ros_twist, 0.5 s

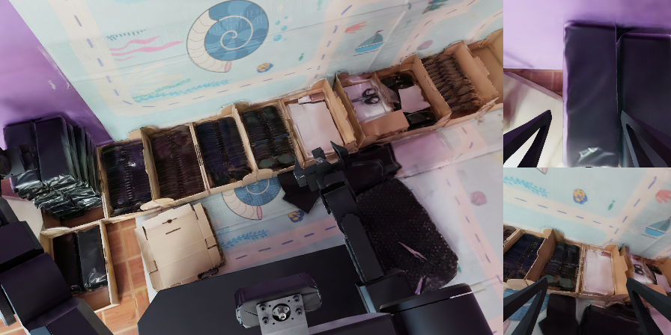R 435 -228 284, 92 1 -38, 12 -96 27, 99. L 596 550 292, 50 4 -86, 9 -100 0, 87. Camera 96 30 1182, 35 -9 -93, -24 -97 0

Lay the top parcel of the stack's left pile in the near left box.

right_twist: {linear: {x: 0.000, y: 0.000, z: 0.000}, angular: {x: 0.00, y: 0.00, z: 0.00}}
right_gripper: {position: 0.099}
left_twist: {linear: {x: 0.012, y: 0.006, z: -0.028}, angular: {x: 0.00, y: 0.00, z: 0.00}}
left_gripper: {position: 0.086}
